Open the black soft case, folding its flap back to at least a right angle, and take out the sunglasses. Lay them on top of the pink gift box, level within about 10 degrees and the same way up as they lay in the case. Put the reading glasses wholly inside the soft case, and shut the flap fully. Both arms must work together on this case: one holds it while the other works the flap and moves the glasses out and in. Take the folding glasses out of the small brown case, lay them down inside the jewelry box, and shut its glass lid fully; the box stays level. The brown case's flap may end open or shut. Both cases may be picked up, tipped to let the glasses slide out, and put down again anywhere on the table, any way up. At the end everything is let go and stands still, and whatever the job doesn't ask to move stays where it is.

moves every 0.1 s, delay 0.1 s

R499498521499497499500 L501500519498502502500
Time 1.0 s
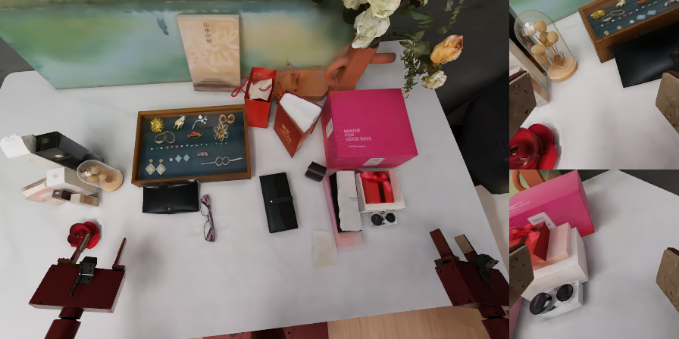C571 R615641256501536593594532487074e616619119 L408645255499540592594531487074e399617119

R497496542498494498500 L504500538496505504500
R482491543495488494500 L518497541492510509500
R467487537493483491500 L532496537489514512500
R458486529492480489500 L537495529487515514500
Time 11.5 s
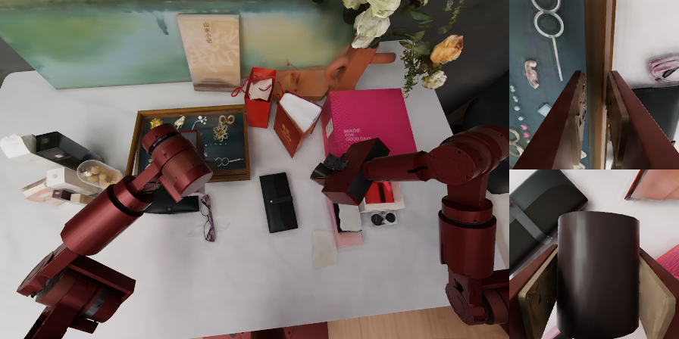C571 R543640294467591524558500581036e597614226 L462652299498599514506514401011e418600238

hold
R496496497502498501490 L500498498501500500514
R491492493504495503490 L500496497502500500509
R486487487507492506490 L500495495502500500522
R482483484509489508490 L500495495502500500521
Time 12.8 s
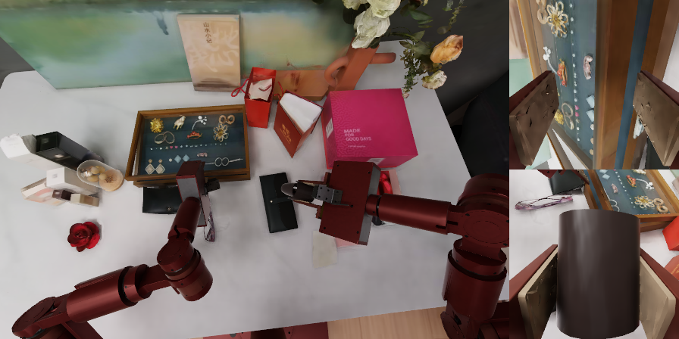C571 R523623277429564531522479595036e600626210 L463652301494560580506580440045e403620215

R488497488509489509490 L498505505518501503495
R489499490510489509490 L499505505508501502495
R490500490510489509490 L499497505503500501500
R490500490509489509490 L500492504
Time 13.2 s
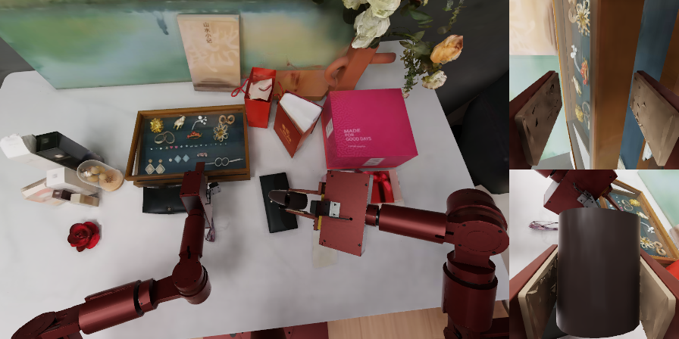C571 R518621272416548526509465593036e602629203 L462653302493544589503590456041e401623211

R490501490509489508490 L500486504498500500500
R490501490509488508490 L499481505
R490501490509488509490 L499473508496500500500
R490500491509489509490 L499469510494500500500
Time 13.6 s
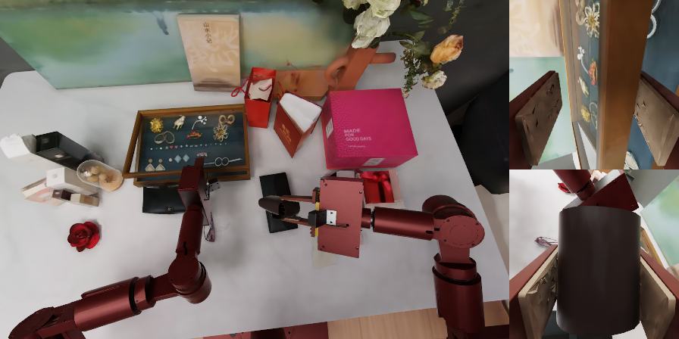C571 R514621269408535517499454589036e603631199 L462647304493548588503588452041e401621213

R490500490509489509490 L499467513494500499500e509490517
R490500490509489509490 L499467515494500499500e511489519
R490500490509489509490 L499469516494500499500
R490500490510489509490 L499470518494500500500
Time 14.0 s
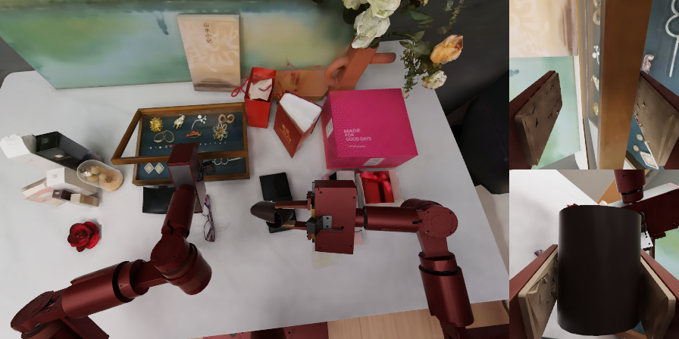C571 R510622265402519504491438578036e602631198 L461632310494557582504582443041e405615223

R490500490509489509490 L499472519494500500500
R490499490509488509490 L499474518495500499500
R490500490509488508490 L499482513497500499500
R490499490509489508490 L500489509498500500500
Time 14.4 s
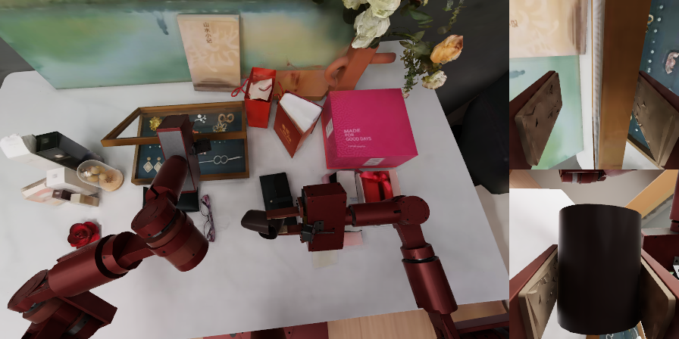C571 R506622261401508490487427568036e599630201 L461623317493563577505578437041e408608230

R493499493507492507490 L501492498
R495500496504495504490 L501491488
R497500498502497502490 L503492480497502497500
L505493474494503493500
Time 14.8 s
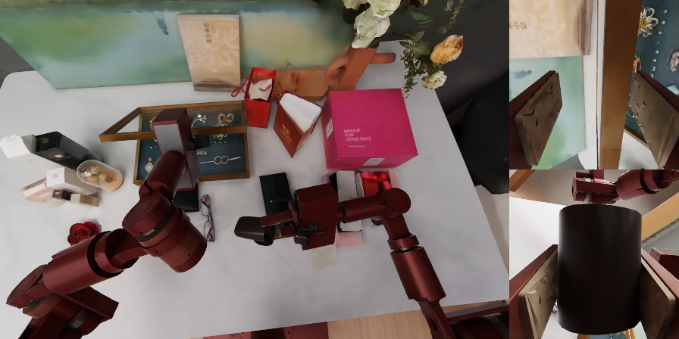C571 R503622258402501479487420559036e595628205 L462617314496565576506576436041e409607232

L508498474487505485500
L510503474482507478500
L511504474480508476507
L512505474479508475507
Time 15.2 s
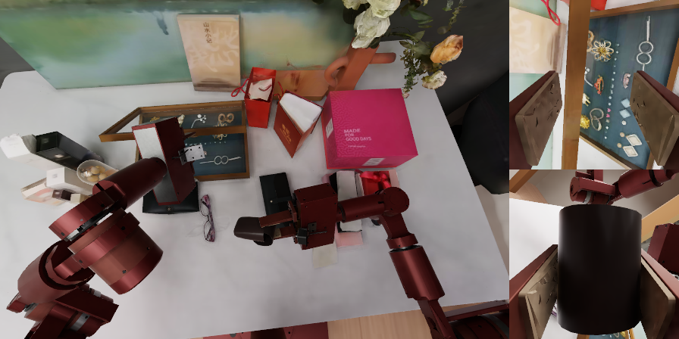C571 R503622258402501479487420559036e595628205 L466617302524578558518555418046e407610230

L513504474479508474506e498511490
L512504474479508474500e499512489
L512504473479508473505
L512503473479508474500
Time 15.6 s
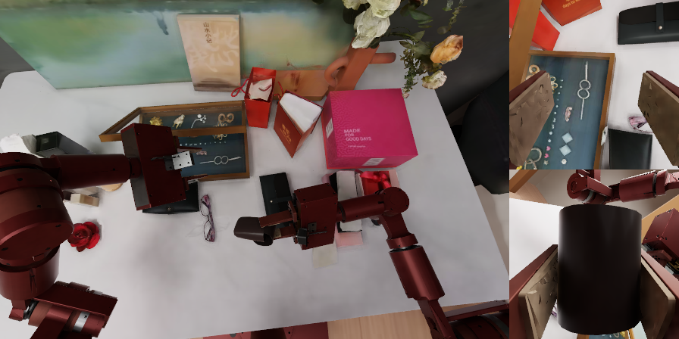C571 R503622258402501479487420559036e595628205 L470619291560576527522517404054e406614226

L512503474479508474505
L512502474480509474500
L511502474480508474505
L512503473479508474500
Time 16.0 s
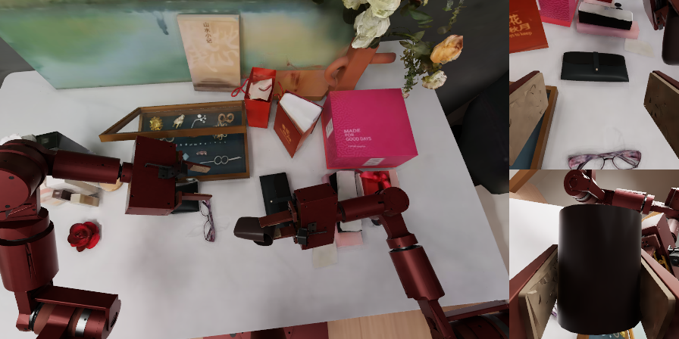C571 R503622258402501479487420559036e595628205 L475620280586550497509479403062e407619221

L514505471480508474500
L514507470480508475500
L513507473482507478500
L512506477485505481500
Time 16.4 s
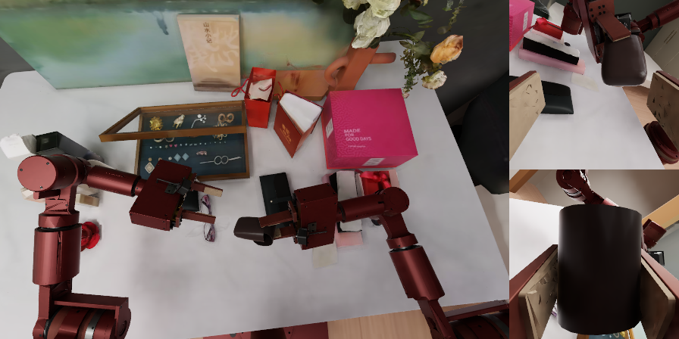C571 R503622258402501479487420559036e595628205 L481623268596512477485452414063e411623215

L508505483490504487500
L504503490494502492500
L502501496497501497500
hold
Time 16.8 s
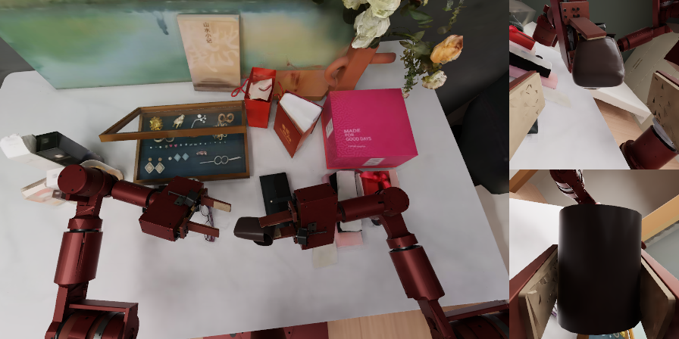C571 R503622258402501479487420559036e595628205 L483624263596497473476445420063e414625212

hold
hold
L505500498
L509499497
L516499495
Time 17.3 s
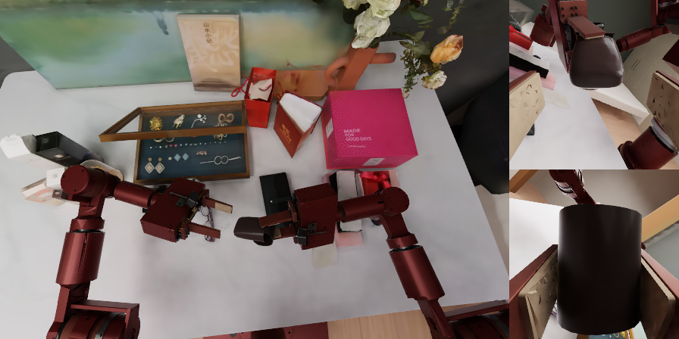C571 R503622258402501479487420559036e595628205 L485624262596496472475445420063e415626211

L521499494
L521499494
L521499494
L515499495
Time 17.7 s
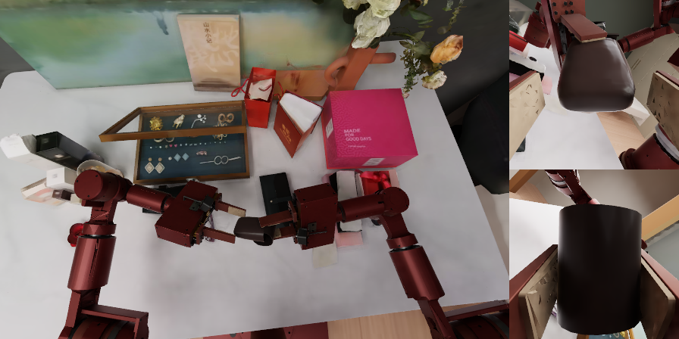C571 R503622258402501479487420559036e595628205 L493624260596496472475445420063e419627210

L509499497e496501498
L505500499500500500472e494500499
L501501500500500500472
L500500500501500499487
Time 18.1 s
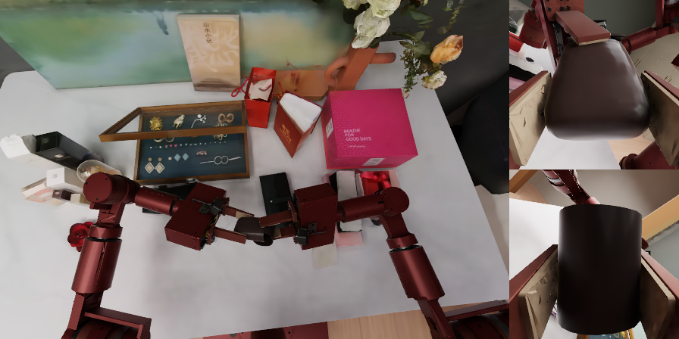C571 R503622258402501479487420559036e595628205 L497623259596496472475445421049e420627209

L500499500501500499487
L500500500500500500487
hold
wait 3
R500500500500500500524
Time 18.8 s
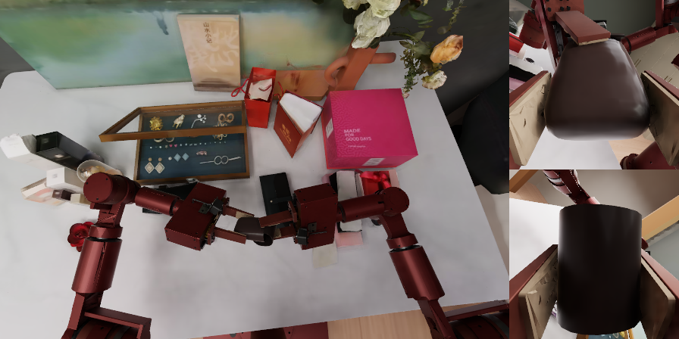C571 R503622258402501479487420559036e595628205 L497623259596496472475445420049e420627209

R501500500500500500524
R500500500500500500507
hold
hold
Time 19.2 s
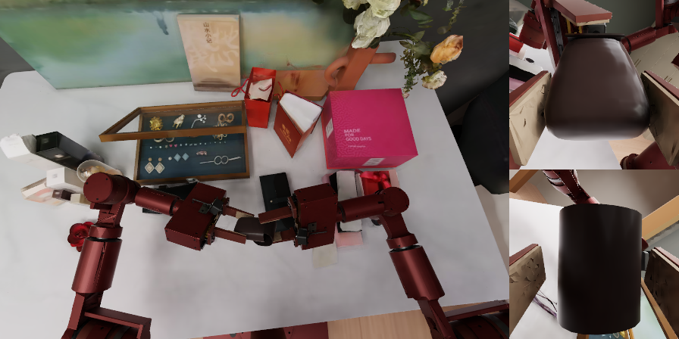C571 R503622258402501479487420559059e595628205 L497623259596496472474445420049e420627208

hold
R506498499498501500505 L500500500502499500490
R511497498495502500505 L500500500504499500490
R515497496491503501511 L500500500506499500490
R518497496488504502510 L500500500508498500490
R512500497481506503500 L500501500513497501490
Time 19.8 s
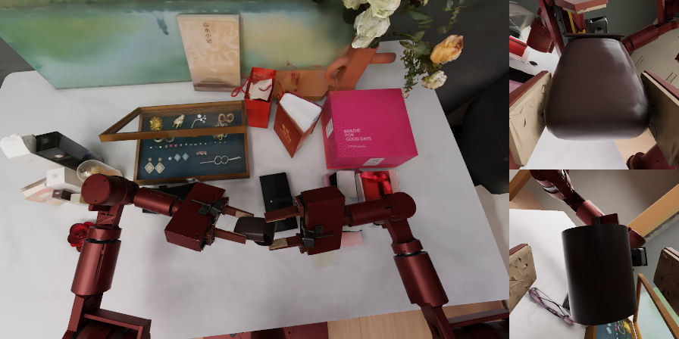C571 R508620256402497483490429569073e596630200 L496623259596498474476452415049e419628207

R506503499475507504500 L500502500517496501490e491503492
R502504500473507504500 L500501500518496500490e489504491
R500505500472508504500 L500501500518496500490
R500505501472507504500 L500501500518496501490
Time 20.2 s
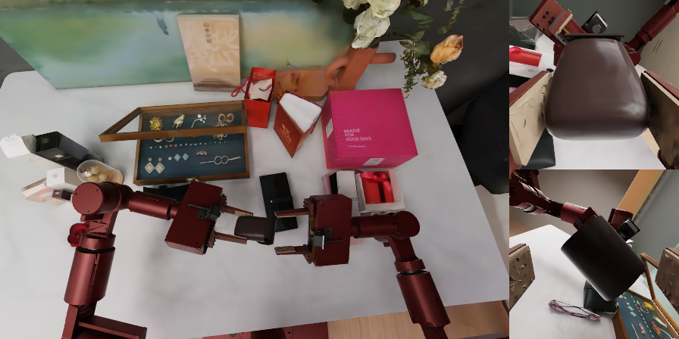C571 R511622256401488495501458591073e596633190 L497624259598504479481474406049e417629204

R500506501472507505500 L500501500518496501490
R495506502480505504491 L500501500514497500490
R491507501486503502491 L500501500509498500490
R492505502491502501491 L500501500506498500490
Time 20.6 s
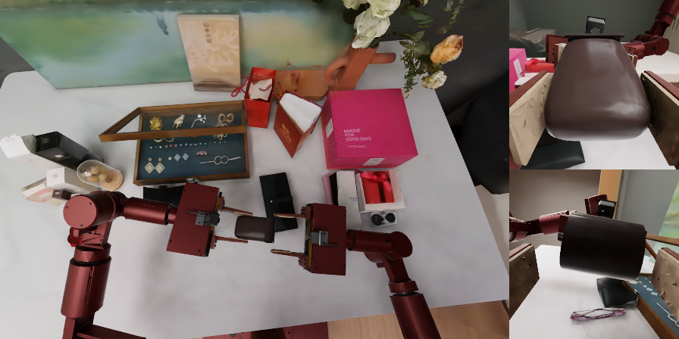C571 R509624257402483510511495599066e592635180 L497624259599508486486497401049e416630201

R493504501495501501493 L500500500504499500490e491501497
R496502500 Le491500500
hold
hold
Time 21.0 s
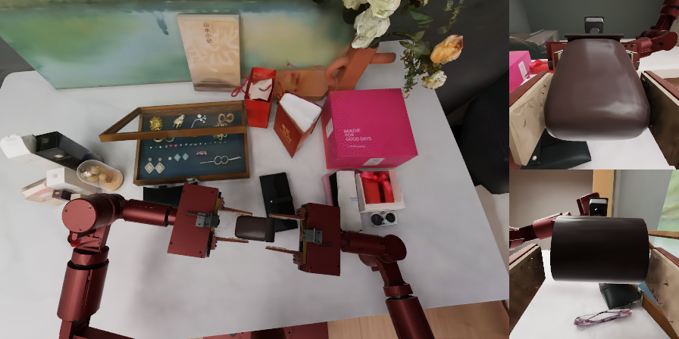C571 R507624257402482512512498599060e590634179 L497624259599509487487500401049e415631200

hold
R500500500500500500495
R500500500500500500495
R500500500500500500495
R500500500500500500495
